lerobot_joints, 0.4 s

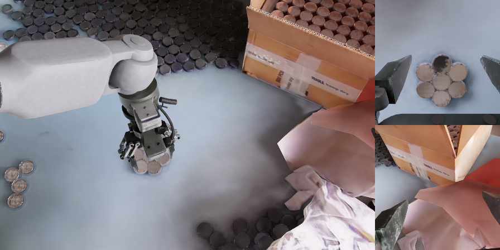R joints -40 -7 0 120 99 -24 12, 532 -321 265, 77 24 -60, 30 -96 0, 88. L joints -47 -61 104 -84 -27 -24 61, 454 149 86, -22 -13 -97, -53 85 1, 79. Camera 114 13 957, 46 8 -89, 17 -99 0
{"right_j1.pos": -39.7, "right_j2.pos": -7.2, "right_j3.pos": 0.3, "right_j4.pos": 120.0, "right_j5.pos": 98.5, "right_j6.pos": -23.9, "right_j7.pos": 12.5, "right_grip.pos": 100, "left_j1.pos": -47.3, "left_j2.pos": -61.5, "left_j3.pos": 103.9, "left_j4.pos": -84.1, "left_j5.pos": -27.2, "left_j6.pos": -23.6, "left_j7.pos": 61.0, "left_grip.pos": 90}

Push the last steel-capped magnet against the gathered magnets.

{"right_j1.pos": -39.7, "right_j2.pos": -7.2, "right_j3.pos": 0.3, "right_j4.pos": 120.0, "right_j5.pos": 98.5, "right_j6.pos": -23.9, "right_j7.pos": 12.5, "right_grip.pos": 100, "left_j1.pos": -48.8, "left_j2.pos": -60.8, "left_j3.pos": 102.6, "left_j4.pos": -83.0, "left_j5.pos": -28.2, "left_j6.pos": -24.6, "left_j7.pos": 63.8, "left_grip.pos": 100}
